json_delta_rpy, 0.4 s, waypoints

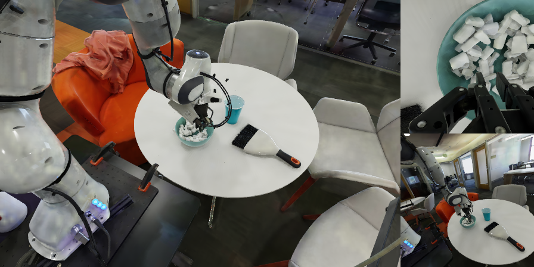R 478 -142 73, 0 -1 -100, 37 93 -1, 21. Camera -67 -420 756, 58 29 -76, 45 -89 0

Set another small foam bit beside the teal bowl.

{"arm": {"position": {"x": -0.2, "y": 2.4, "z": -30.9}, "rotation": {"roll": 0.2, "pitch": 0.1, "yaw": 1.5}, "grip": 0.23}}
